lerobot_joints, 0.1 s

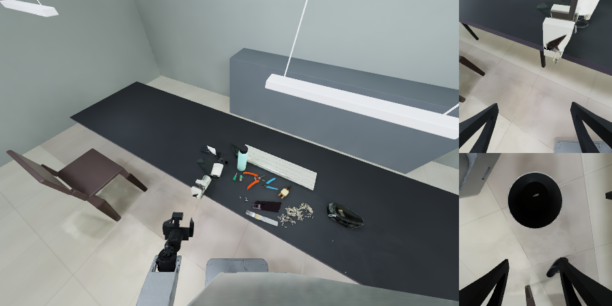R joints 35 -14 -24 53 47 3 33, -68 -538 -192, 0 0 -100, 64 -77 0, 58. L joints -42 7 5 -115 1 23 0, 328 299 136, 78 7 -62, -1 -99 -13, 89. Torso joints -41. Base. Camera 158 61 916, 60 0 -80, 0 -100 0
{"right_j1.pos": 34.8, "right_j2.pos": -14.0, "right_j3.pos": -24.3, "right_j4.pos": 52.8, "right_j5.pos": 46.9, "right_j6.pos": 3.2, "right_j7.pos": 33.3, "right_grip.pos": 65, "left_j1.pos": -42.1, "left_j2.pos": 7.3, "left_j3.pos": 4.8, "left_j4.pos": -115.3, "left_j5.pos": 1.2, "left_j6.pos": 22.6, "left_j7.pos": -0.2, "left_grip.pos": 99, "t1.pos": -40.7, "forward.pos": 0.0, "left.pos": 0.0, "turn_left.pos": 0.0}

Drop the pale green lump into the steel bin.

{"done": true}
